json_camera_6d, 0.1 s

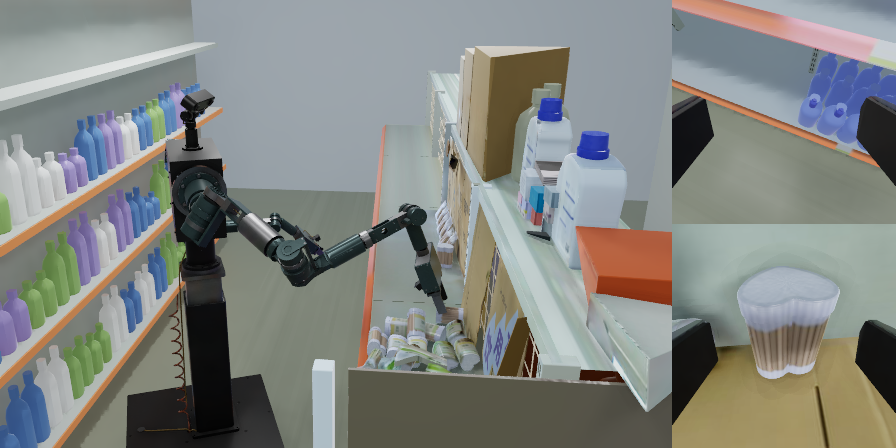R 297 219 1788, 37 89 26, 18 -35 92, 75. L -59 129 2836, 71 55 44, 30 34 -89, 80. Base. Head -31 36. Camera 885, 0 -94 -34
{"right": {"position": [0.297, 0.219, 1.788], "rotation": [-0.911, 0.295, 0.288, 0.180, -0.346, 0.921], "gripper": 0.075}, "left": {"position": [-0.059, 0.129, 2.836], "rotation": [0.638, -0.766, -0.077, 0.297, 0.337, -0.893], "gripper": 0.080}, "base": [0.000, 0.000, 0.000], "head": [-0.541, 0.628]}

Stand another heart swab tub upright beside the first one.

{"right": {"position": [0.304, 0.237, 1.793], "rotation": [-0.914, 0.301, 0.272, 0.162, -0.346, 0.924], "gripper": 0.075}, "left": {"position": [-0.059, 0.129, 2.836], "rotation": [0.637, -0.767, -0.077, 0.298, 0.337, -0.893], "gripper": 0.080}, "base": [0.000, 0.000, 0.000], "head": [-0.538, 0.626]}
